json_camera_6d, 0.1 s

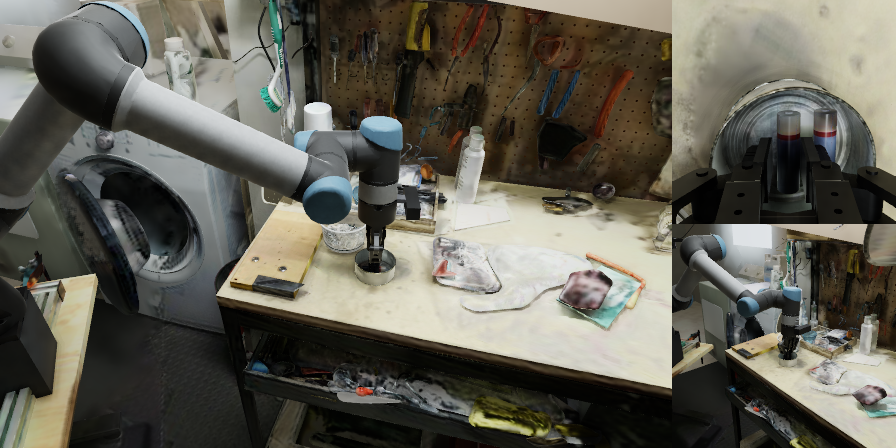R 79 80 980, -1 86 51, -5 51 -86, 18. Camera 668, 0 -81 -59
{"arm": {"position": [0.079, 0.080, 0.980], "rotation": [0.999, 0.033, -0.040, -0.052, 0.509, -0.859], "gripper": 0.018}}

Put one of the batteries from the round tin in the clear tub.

{"arm": {"position": [0.080, 0.080, 0.982], "rotation": [0.999, 0.029, -0.043, -0.052, 0.568, -0.821], "gripper": 0.018}}
